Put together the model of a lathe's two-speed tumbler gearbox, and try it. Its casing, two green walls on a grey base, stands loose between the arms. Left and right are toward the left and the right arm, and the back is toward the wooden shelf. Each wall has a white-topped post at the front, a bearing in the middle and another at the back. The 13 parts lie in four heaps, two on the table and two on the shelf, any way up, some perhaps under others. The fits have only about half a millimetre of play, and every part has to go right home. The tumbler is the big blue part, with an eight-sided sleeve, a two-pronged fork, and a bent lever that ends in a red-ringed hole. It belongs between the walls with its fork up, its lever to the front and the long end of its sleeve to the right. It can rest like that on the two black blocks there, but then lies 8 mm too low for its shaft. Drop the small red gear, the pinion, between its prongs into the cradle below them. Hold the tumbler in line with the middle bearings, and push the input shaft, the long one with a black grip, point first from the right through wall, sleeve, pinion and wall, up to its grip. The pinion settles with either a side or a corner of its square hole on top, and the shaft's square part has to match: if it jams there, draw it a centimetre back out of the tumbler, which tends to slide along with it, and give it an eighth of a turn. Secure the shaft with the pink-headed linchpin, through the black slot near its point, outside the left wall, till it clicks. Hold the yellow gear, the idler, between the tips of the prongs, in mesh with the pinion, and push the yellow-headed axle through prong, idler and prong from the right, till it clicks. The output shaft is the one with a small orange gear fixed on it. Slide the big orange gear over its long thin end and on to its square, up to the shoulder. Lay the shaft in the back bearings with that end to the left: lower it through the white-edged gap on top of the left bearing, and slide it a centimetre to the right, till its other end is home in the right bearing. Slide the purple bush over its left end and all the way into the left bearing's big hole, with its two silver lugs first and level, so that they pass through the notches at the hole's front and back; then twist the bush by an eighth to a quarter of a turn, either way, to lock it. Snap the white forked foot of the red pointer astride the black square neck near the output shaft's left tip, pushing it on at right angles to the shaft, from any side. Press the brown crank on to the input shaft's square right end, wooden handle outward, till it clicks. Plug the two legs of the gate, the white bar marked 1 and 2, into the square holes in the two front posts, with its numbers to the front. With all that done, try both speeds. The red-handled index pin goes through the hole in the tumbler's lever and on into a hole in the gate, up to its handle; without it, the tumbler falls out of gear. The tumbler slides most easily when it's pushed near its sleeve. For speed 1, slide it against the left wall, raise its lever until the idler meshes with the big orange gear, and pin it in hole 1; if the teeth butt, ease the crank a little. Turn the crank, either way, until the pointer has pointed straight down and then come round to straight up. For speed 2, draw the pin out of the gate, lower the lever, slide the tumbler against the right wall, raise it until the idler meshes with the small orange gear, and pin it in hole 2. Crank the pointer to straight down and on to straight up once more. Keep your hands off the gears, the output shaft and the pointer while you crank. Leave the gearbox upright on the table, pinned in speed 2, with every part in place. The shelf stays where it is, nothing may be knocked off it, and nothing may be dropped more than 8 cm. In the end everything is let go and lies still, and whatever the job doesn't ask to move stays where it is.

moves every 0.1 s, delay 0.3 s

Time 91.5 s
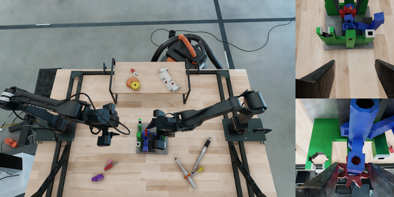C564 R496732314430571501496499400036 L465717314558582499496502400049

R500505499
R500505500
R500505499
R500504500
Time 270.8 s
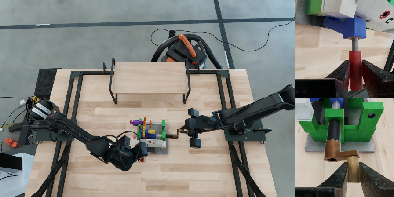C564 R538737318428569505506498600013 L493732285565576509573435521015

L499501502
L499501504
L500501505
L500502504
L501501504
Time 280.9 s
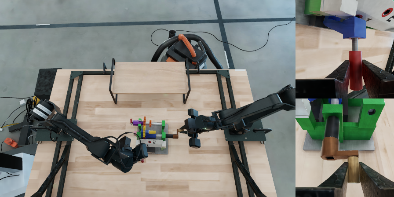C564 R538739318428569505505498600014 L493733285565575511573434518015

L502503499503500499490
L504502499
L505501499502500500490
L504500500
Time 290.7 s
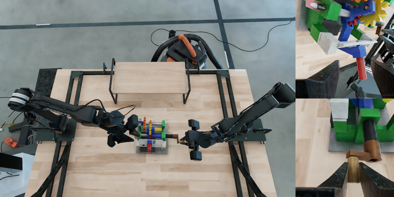C564 R538739304428569505505497600013 L484720304571567480570438536039

R500509503 L481505513506501496500
R500507507 L482504513507501496500
R500508511 L476504516509501494500
R500509513 L470507520511501493500
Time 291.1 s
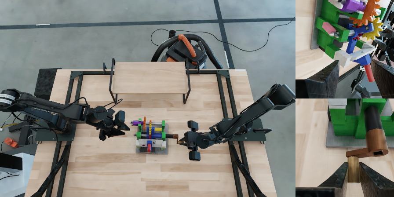C564 R538744305428569505505498600013 L472723313577562486563427524039

R500506518 L482504512526514493500
R501502522 L494502504542526495500
R501494522 L500499499550532495500
R501488520 L500499499550532495500
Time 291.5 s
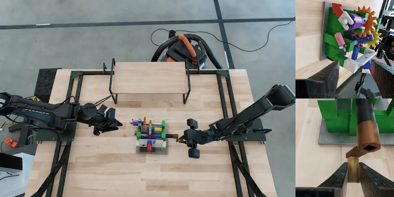C564 R538748310428569505505498600013 L464725319582557492558419508039

R501491512 L500500500549531495500
R500496504 L500500500549531495500
L500500500551531495500
L500499500550531495500
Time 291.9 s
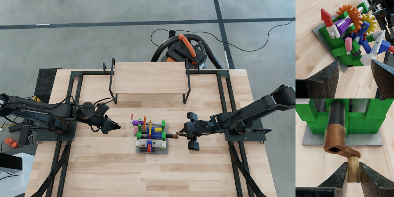C564 R538745317428569505505498600014 L464724319582556492541432439039

L494501504533519495500
L489502508515507496500
L487503508505500497500
L492501505504500498500
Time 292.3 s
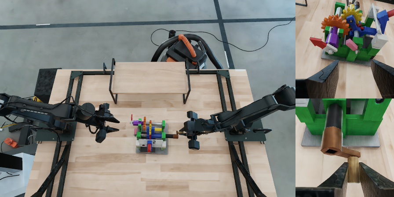C564 R538744317428569505505498600014 L463724320583555493501486401039

L494502504503501499500
L494502505503500499500
L493502504503500499500
L495501502503501498500
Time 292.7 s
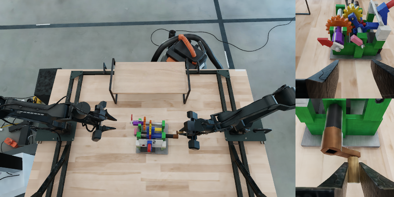C564 R538744317428569505505498600014 L460725322585552496498495400039

L496501503
L496502503502500499500
L495501502
L496501502502500499500
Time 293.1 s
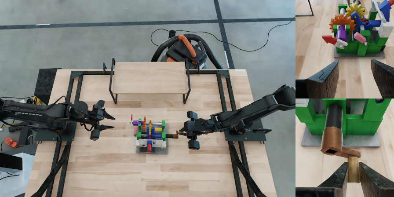C564 R538744317428569505505498600014 L457725324586551497498499400039

L498501501
hold
hold
hold
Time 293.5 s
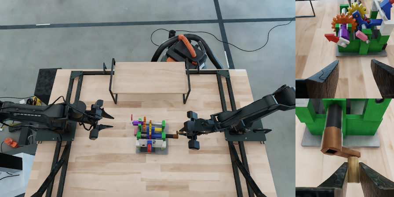C564 R538744317428569505505498600014 L456726325587550498497501400039

hold
R500494503
R500488505
R500485503
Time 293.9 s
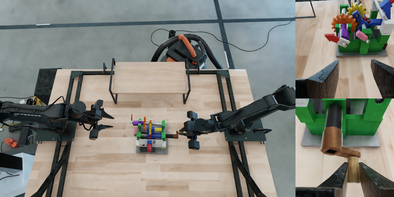C564 R538744317428569505505498600014 L456726325587550498497501400039

R500486501
R500488499
R500489498
R500494498
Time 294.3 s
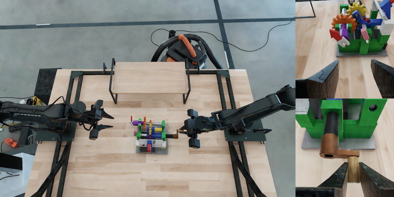C564 R538740318428569505505498600014 L456726325587550498497501400039

R500497499
hold
hold
hold
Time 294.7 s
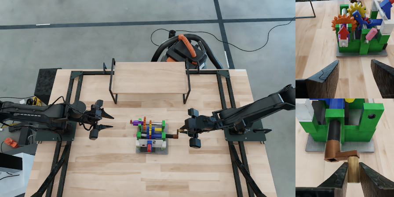C564 R538737318428569505505498600014 L456726325587549498497501400039

hold
R500500500500500500533
R500500500500500500533
R500501500500500500524
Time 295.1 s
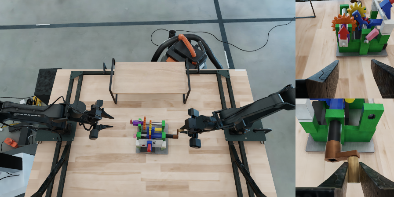C564 R538737318428569505505498600014 L456726325587549498497501400039

R500501500500500500506
hold
hold
hold
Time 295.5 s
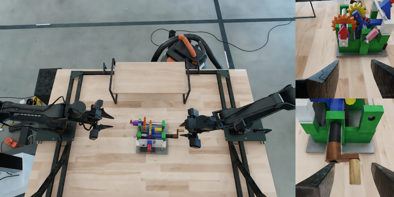C564 R538737318427569505505498600044 L456726325587549498497501400039

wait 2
R508493500
R515486499
R521475499
R523468499
R523463499
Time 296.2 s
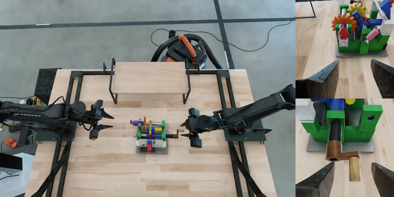C564 R540735318428569505505498600045 L456726325587549498497501400039

R521460499
R512475499
R504491500
hold
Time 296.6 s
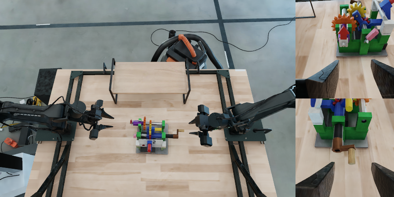C564 R550721317428569505505498600045 L456726325587549498497501400039

hold
hold
hold
hold
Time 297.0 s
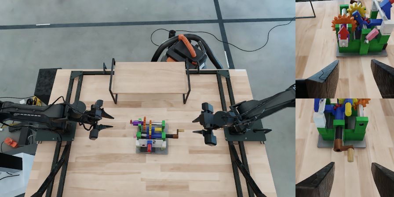C564 R551719317428569505505498600045 L456726325587549498497501400039

hold
hold
hold
hold
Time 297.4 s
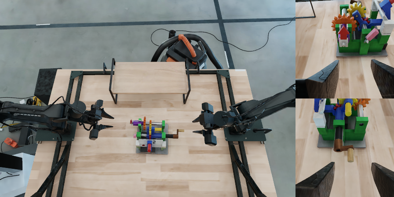C564 R551719317427569505505498600045 L456726325587549498497501400039

hold
hold
hold
hold
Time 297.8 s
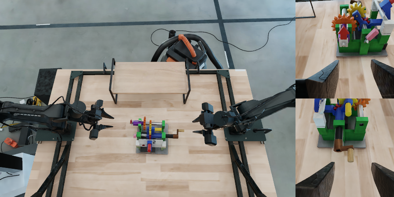C564 R551718317427569505505498600045 L456726325587549498497501400039

hold
hold
hold
hold
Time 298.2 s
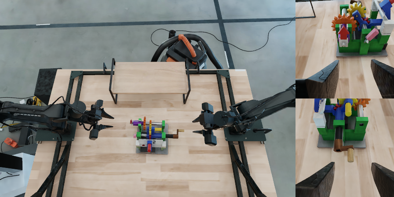C564 R551718317427569505505498600045 L456726325587549498497501400039

done
